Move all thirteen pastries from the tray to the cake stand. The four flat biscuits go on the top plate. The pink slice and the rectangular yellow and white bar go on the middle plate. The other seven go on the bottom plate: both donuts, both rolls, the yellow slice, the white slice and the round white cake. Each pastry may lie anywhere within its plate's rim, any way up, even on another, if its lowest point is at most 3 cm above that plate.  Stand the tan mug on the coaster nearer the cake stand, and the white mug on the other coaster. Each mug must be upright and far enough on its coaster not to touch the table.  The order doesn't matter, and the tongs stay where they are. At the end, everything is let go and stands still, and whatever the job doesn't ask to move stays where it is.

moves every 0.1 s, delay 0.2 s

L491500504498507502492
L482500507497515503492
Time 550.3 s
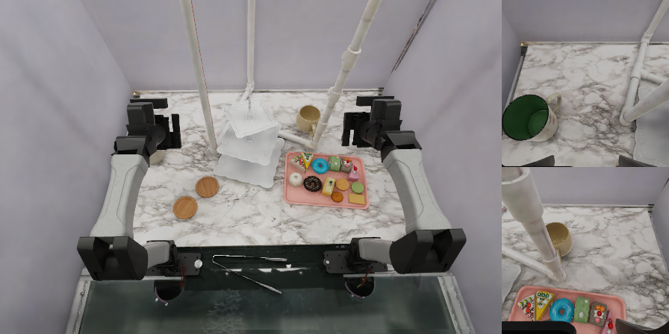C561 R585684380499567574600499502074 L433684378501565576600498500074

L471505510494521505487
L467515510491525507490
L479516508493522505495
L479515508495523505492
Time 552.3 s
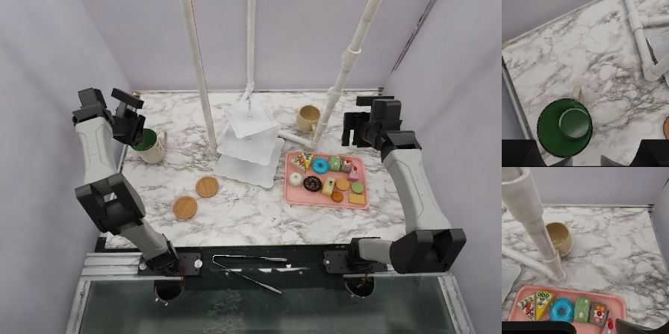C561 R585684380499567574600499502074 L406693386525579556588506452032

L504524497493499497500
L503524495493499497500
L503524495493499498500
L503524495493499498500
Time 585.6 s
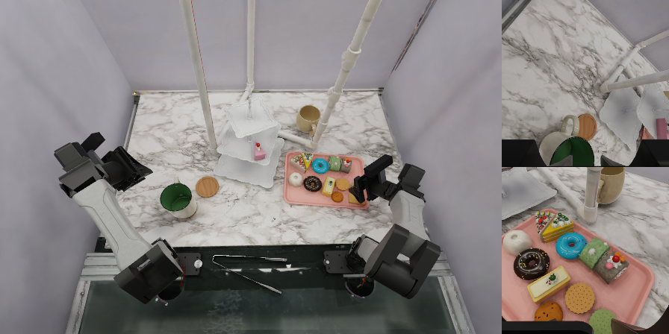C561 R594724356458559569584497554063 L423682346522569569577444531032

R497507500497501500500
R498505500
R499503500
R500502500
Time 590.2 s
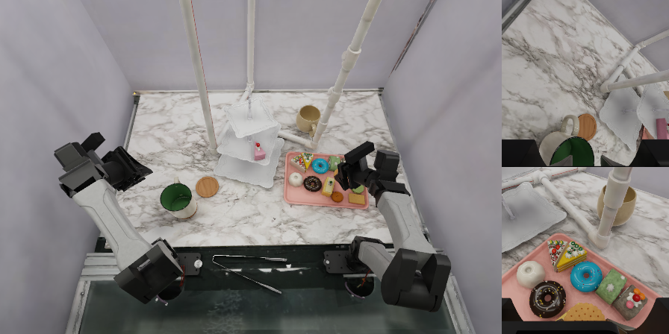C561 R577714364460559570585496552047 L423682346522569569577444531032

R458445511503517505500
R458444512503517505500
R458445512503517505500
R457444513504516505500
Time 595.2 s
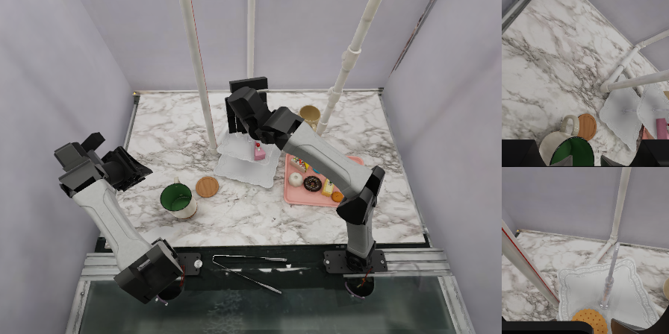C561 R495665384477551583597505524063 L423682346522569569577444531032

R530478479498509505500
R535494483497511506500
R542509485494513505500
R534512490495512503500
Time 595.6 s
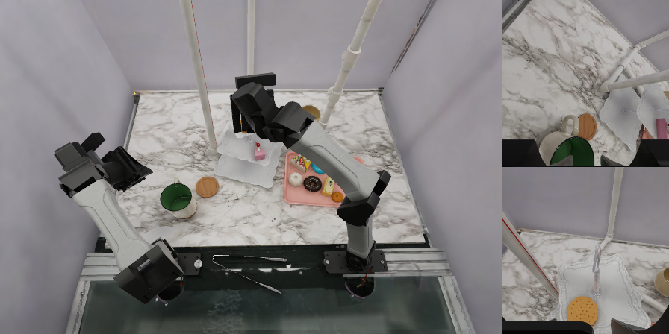C561 R501658378478553582597506522063 L423682346522569569577444531032

R534517494495513503500
R538523494494514502500
R544525493493515502500
R536515495496513503500
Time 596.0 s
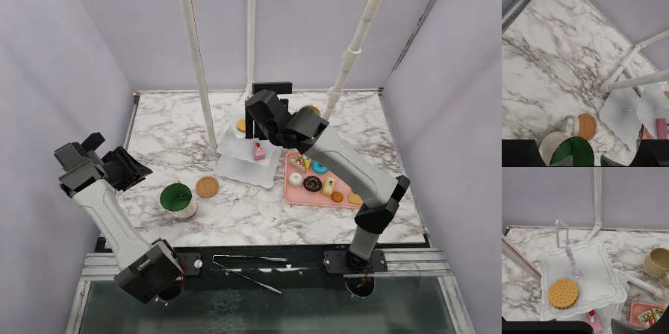C561 R510662374484558580599509513063 L423682346522569569577444531032

R535514494496513504500
R537518491496514503500
R542524491495515503500
R534519493496513503500
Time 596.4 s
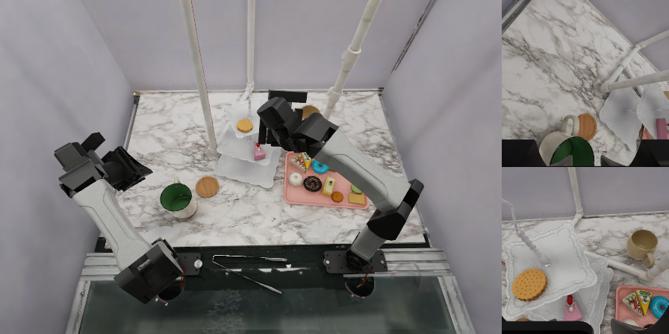C561 R520669371492563577599510502063 L423682346522569569577444531032

R534519494497513502495
R536521492496514502495
R541525490496515502500
R534519493497513502500
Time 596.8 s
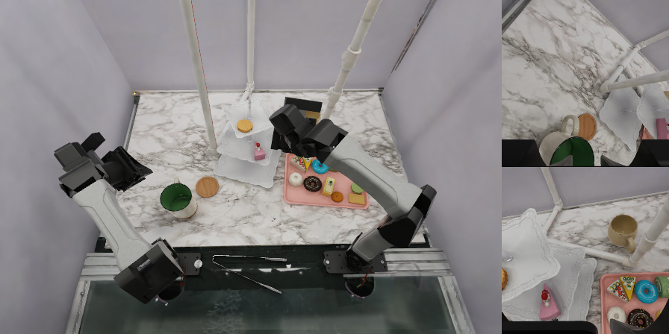C561 R530676369500567574599511490058 L423682346522569569577444531032

R533519492498513502500
R535522492497514501500
R541526490497515500500
R534521492498513501500
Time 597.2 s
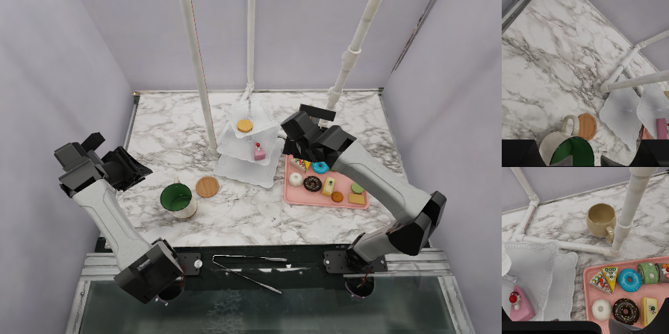C561 R540683367508571570597510478058 L423682346522569569577444531032

R534520492499513501500
R536522492499514500500
R542526489498516499500
R534521491499513499500
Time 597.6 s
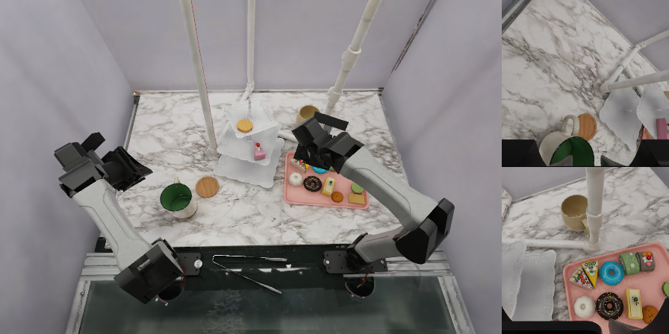C561 R550690364516573566594509467058 L423682346522569569577444531032

R534520492500514499500
R537522492500515499500
R543526490499516497500
R535521491500513497500
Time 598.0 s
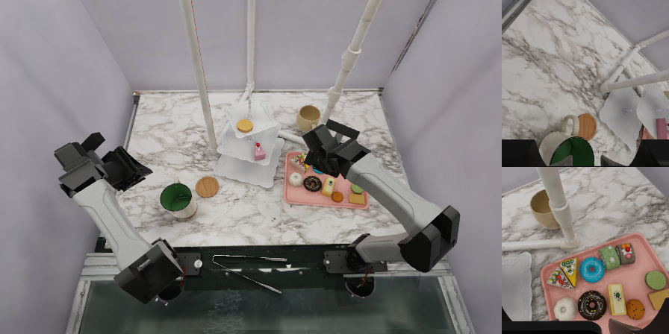C561 R560697362524575562589508456058 L423682346522569569577444531032

R535520491501513497500
R538522490501515497500
R544526488500517496500
R535521489500513496500
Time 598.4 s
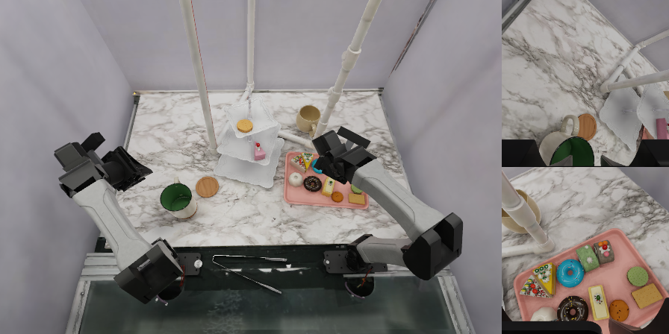C561 R569703359532576557583506445058 L423682346522569569577444531032

R535520488500512495500
R538521487500512495500
R543525485499513494500
R535521486498510494500
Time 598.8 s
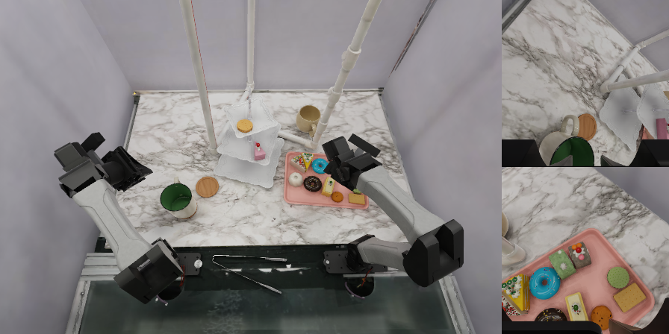C561 R579710357541575552576504435058 L423682346522569569577444531032

R530520488499508494500
R526518491500507495500
R526518490500506495500
R523516490499505495500
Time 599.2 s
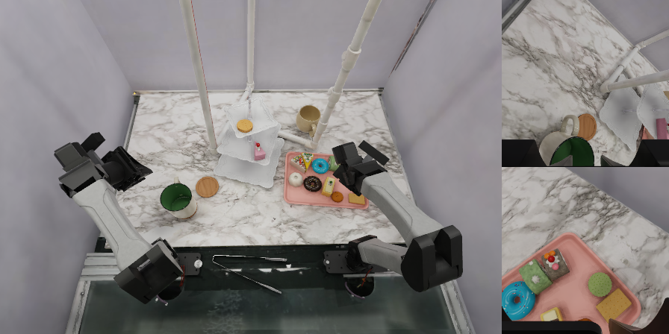C561 R588716355548574547569502427058 L423682346522569569577444531032

R517515492499504496500
R513514494499503497500
R510515495498502497500
R510516494497502497500
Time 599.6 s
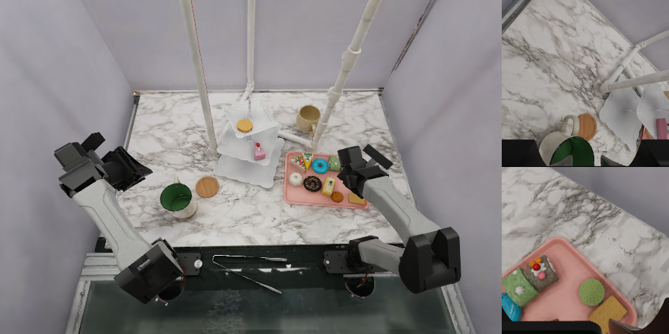C561 R593719355551572547566502425058 L423682346522569569577444531032

R509517494497501497500
R509518493496502498500
R508516492496502498500
R507514491496501498500
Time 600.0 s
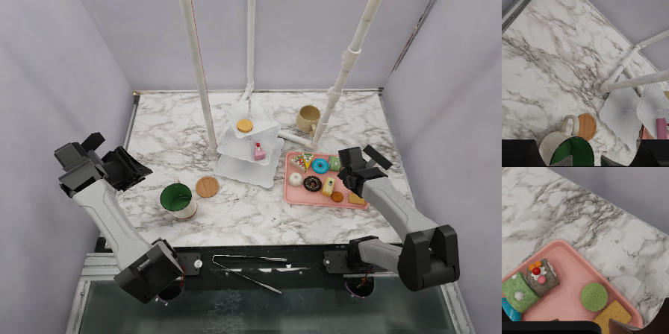C561 R594721357551571548566503425058 L423682346522569569577444531032

R506512490497501498500
R506511490497501498500
R506510491497502499500
R506509491497502499500
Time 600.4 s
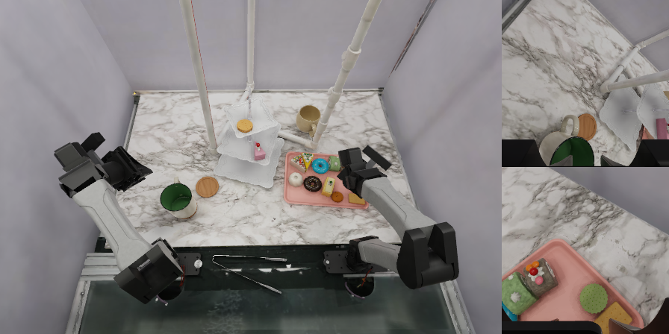C561 R594723357552572547566503425058 L423682346522569569577444531032

R505507493
R503504495
R502502498
hold
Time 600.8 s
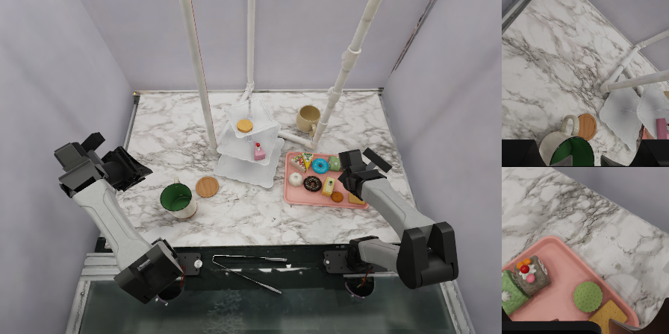C561 R595725355552572545565500424058 L423682346522569569577444531032

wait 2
R506510503499499499500
R509518506498498500500
R510522505496497499500
R507520503496496500500
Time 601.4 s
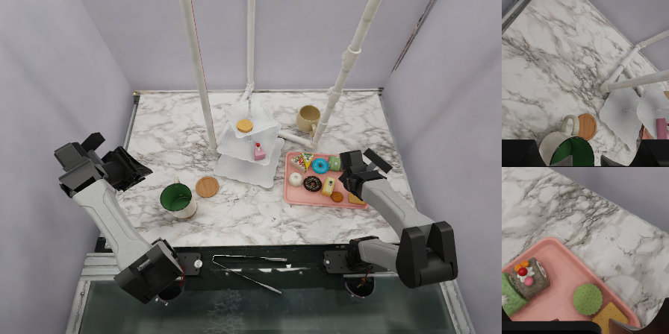C561 R597726356553571545564501423058 L423682346522569569577444531032

R504517504497497501500
R502514504498497501500
R500512504499497501500
R500510503499498502500
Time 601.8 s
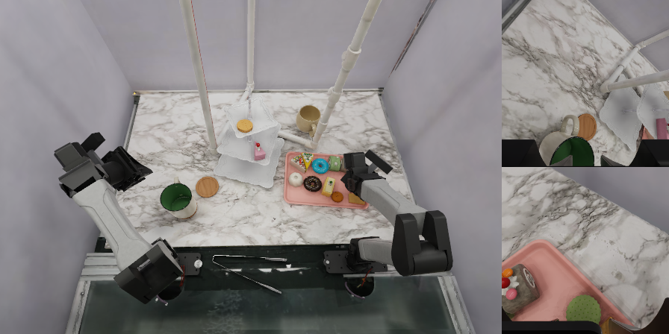C561 R600732358554571544564499423058 L423682346522569569577444531032

R500509503
R500509504
R499510504
R499508503
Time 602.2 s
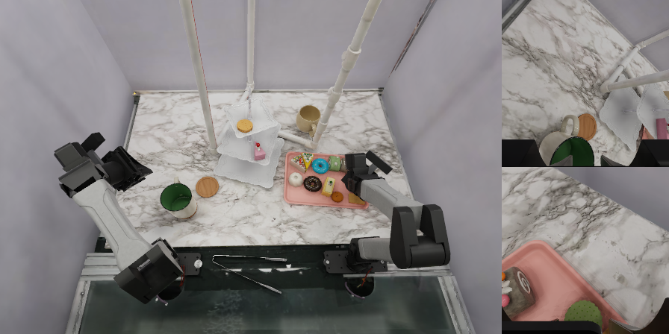C561 R602735359555571544564499423058 L423682346522569569577444531032

R498506501
R497503501
R496502501
R496502501
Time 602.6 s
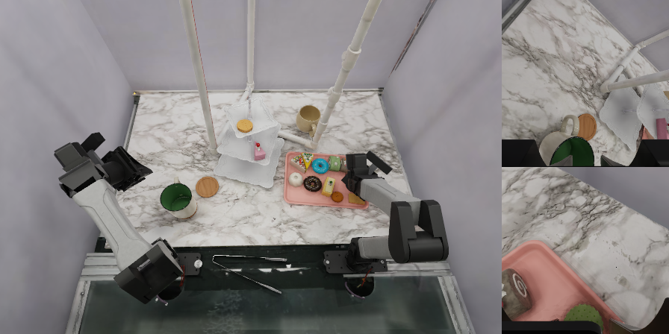C561 R603737360554571544564499423058 L423682346522569569577444531032

R496502501
R496502501
R497501501
hold
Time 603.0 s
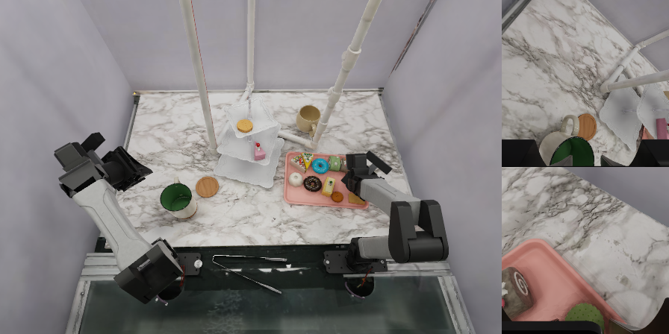C561 R602737360553572544565499424058 L423682346522569569577444531032

hold
hold
hold
R500500501501500499495
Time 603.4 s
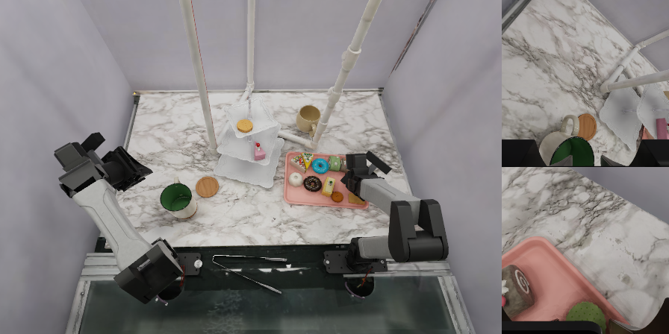C561 R602737360552573544565499424058 L423682346522569569577444531032

R500500501501500499495
R497488508505500500490
R495476516509500500490
R495468515510501500490
R496461513510501500490
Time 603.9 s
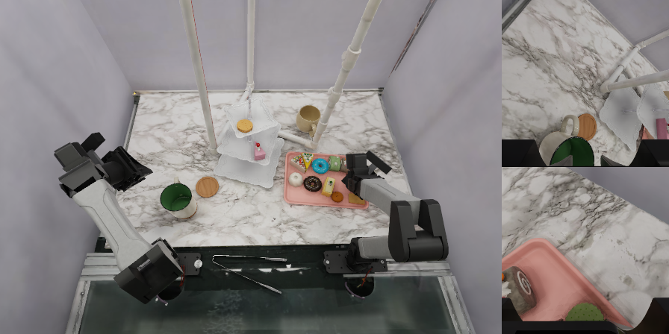C561 R602737361552572545565500424046 L423682346522569569577444531032

R495450511509502500495
R492443509509501500490
R474439512508494503495
R457438514506488506495
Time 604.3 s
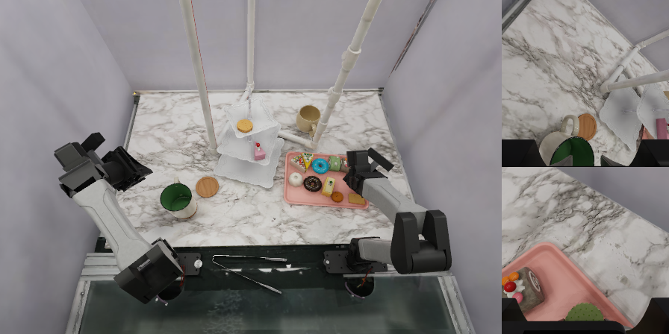C561 R600730360551572546566501425043 L423682346522569569577444531032

R451447514504485507495
R452457514503485507505
R457466510501487507500
R452464509500483506500
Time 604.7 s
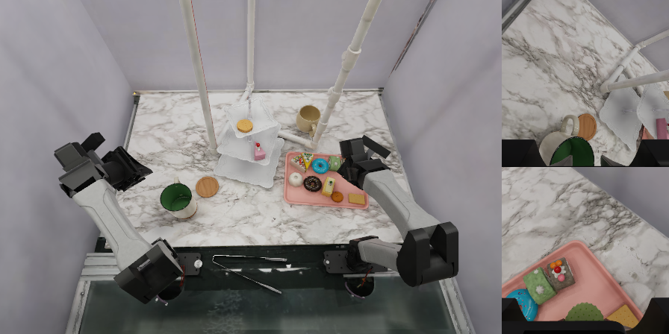C561 R589714361543574552576502435043 L423682346522569569577444531032

R446459509500480505500
R440452510502477505500
R440450510503477505500
R441452508504477504500
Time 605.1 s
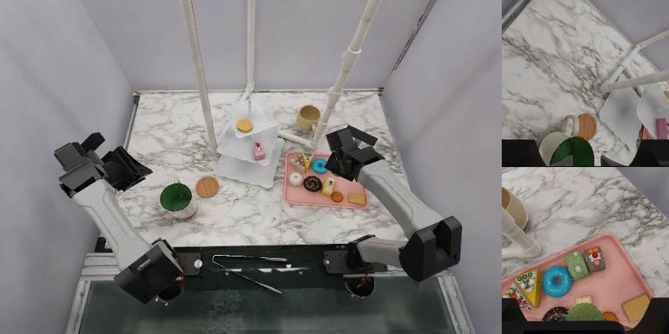C561 R574705363529578556587503451043 L423682346522569569577444531032

R442453507504477504500
R442453507504477503500
R442453507505477503500
R442453507507476502500
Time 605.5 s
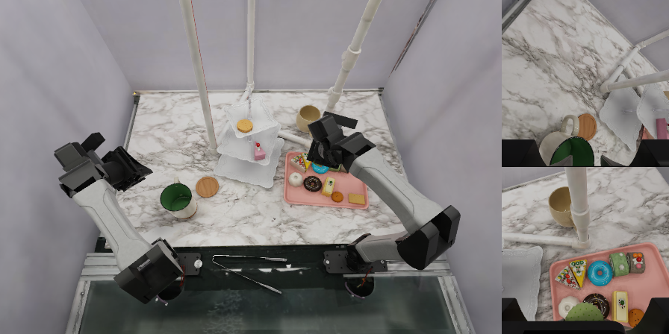C561 R555691366511577563596507474043 L423682346522569569577444531032

R443454506508476501500
R444454507509477500500
R444454507510477500500
R444455508511478500500
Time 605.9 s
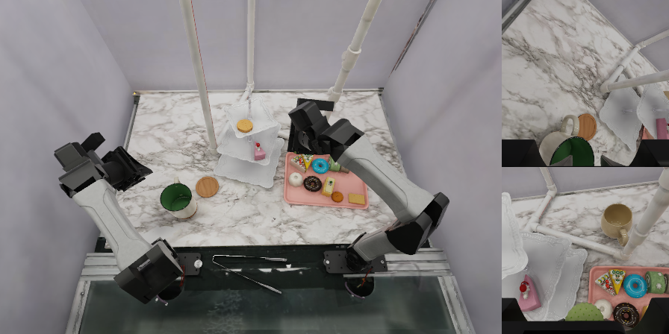C561 R535678369493572569599510499043 L423682346522569569577444531032

R444456508512478499500
R445458508512479498500
R446461508512479497500
R452474511511482498500
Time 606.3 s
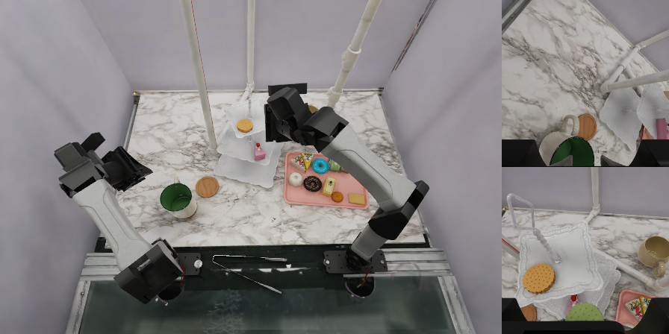C561 R516664373476564573597510523043 L423682346522569569577444531032

R458486513511486499500
R464493513509489500500
R479501512506494500500
R491505510504497501500
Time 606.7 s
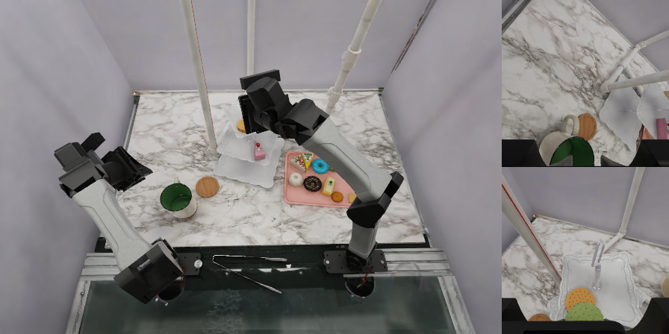C561 R501659378465557575592505539043 L423682346522569569577444531032

R500508508503499501500
R505511504501500500500
R508499501
R508490500502501503500
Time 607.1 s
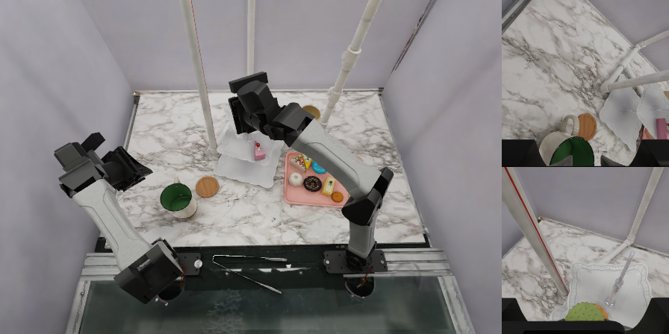C561 R495665382463555575590503543043 L423682346522569569577444531032

R507486500502501503500
R506489500
R504492501501501502500
R504495501501501501500
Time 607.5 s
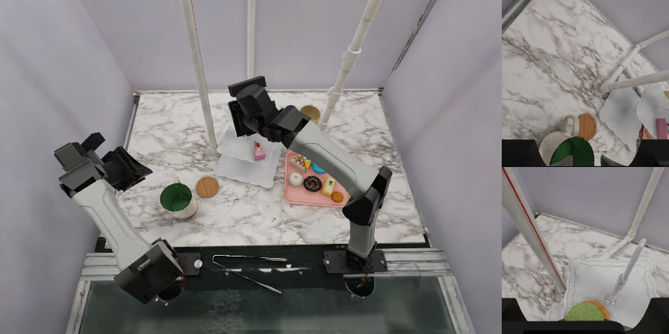C561 R495668383463556575590502543043 L423682346522569569577444531032

R503496501
R503496502
R503496501
R503496501
R504496501
R504496501
R504496501
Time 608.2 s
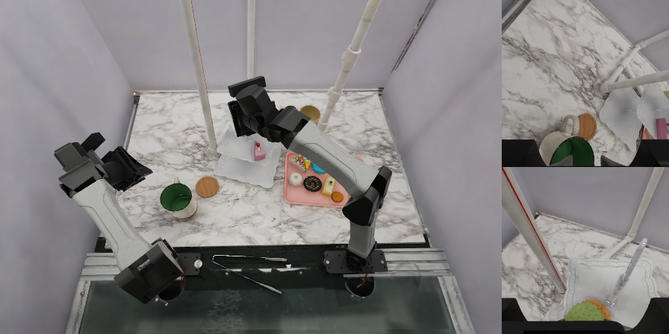C561 R495668383463555575590502543043 L423682346522569569577444531032

R504495500
R504495500
R503495500
R503495500
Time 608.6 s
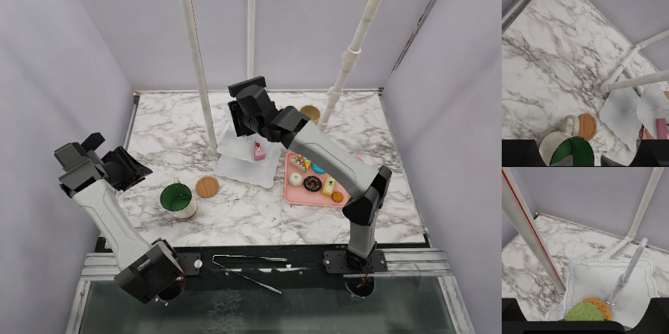C561 R495668384463555575590502543043 L423682346522569569577444531032

R502495499
R502495499
R501495499
R500497500
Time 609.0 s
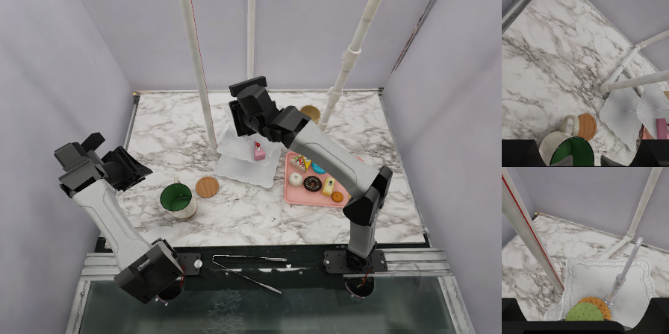C561 R495668384463555575590502543043 L423682346522569569577444531032

hold
hold
hold
R499500500500500499515
R500499500500500500515
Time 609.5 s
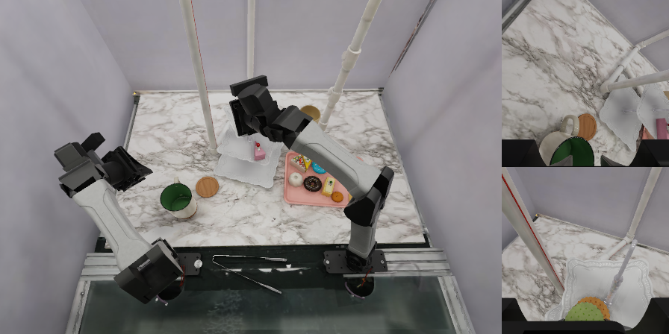C561 R496667383463555575590502543043 L423682346522569569577444531032

R495493498500499501510
R491487496501499502500
R493478494502500503500
R496477494
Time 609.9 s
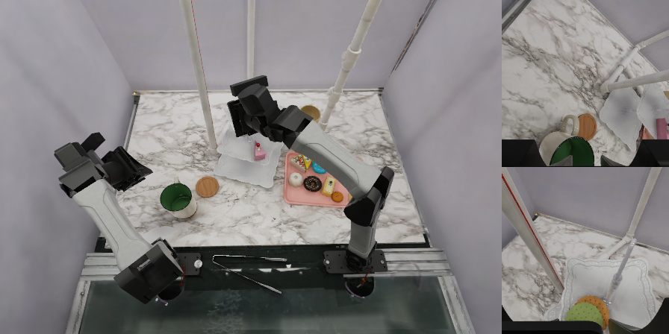C561 R496666383463555575590502543057 L423682346522569569577444531032

R506473484
R513466476501499502500
R518485478500497501500
R524501481500496500500
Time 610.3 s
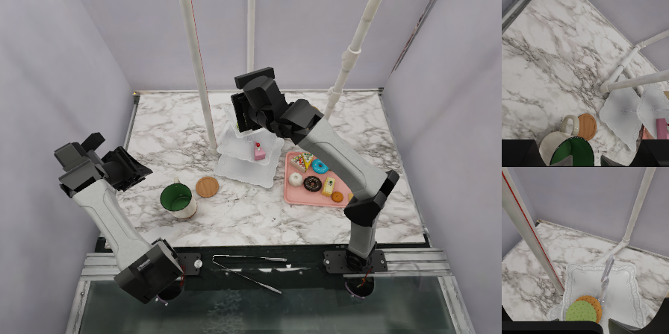C561 R499657380463554576591502542057 L423682346522569569577444531032

R527516483499495498500
R526529485498494497500
R526536487498494497500
R523534487498493497500
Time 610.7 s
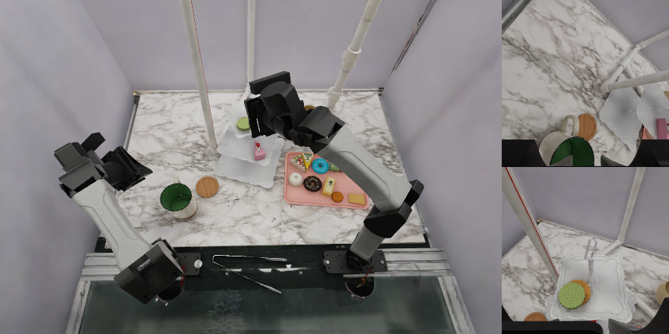C561 R508656374462552577590503543057 L423682346522569569576444531032

R524530486499493498500
R525528485500493499500
R527531484499493499500
R517523488499493499500
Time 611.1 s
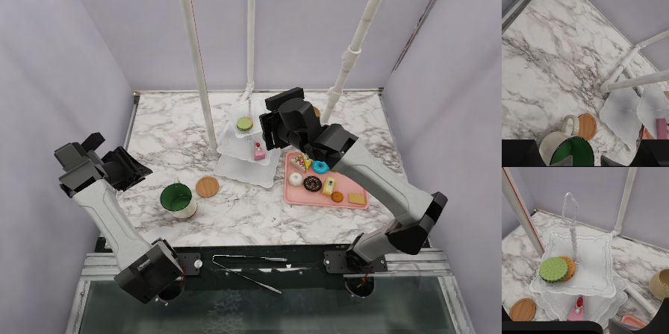C561 R518666371460552575589501546057 L423682346522569569576444531032

R516524488499493499500
R518527487500493500500
R526533484499493499500
R517524489499494499500
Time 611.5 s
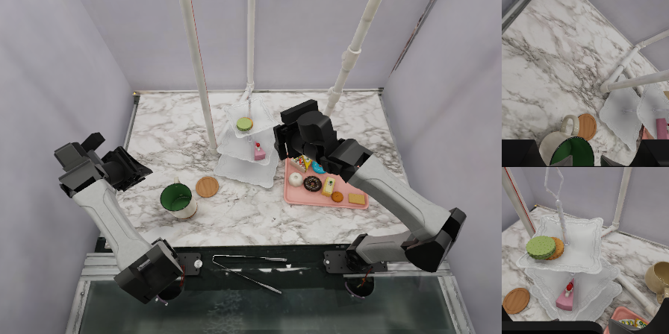C561 R526672367458551575587501549057 L423682346522569569576444531032

R516523488499493499500
R518526488500492499500
R526533484500492498500
R515524488500492499500
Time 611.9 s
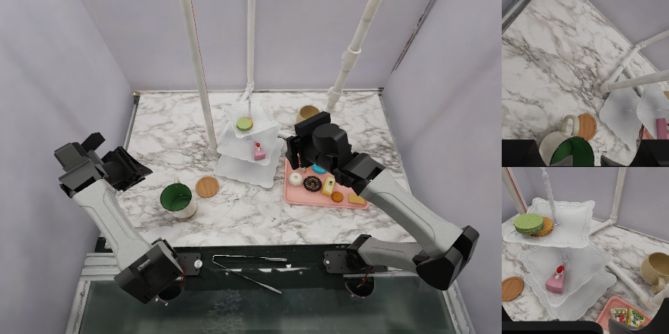C561 R535679364456550574586501551057 L423682346522569569576444531032

R514524487500491499500
R517526487500491499500
R525533484499491499500
R524532483500490499500
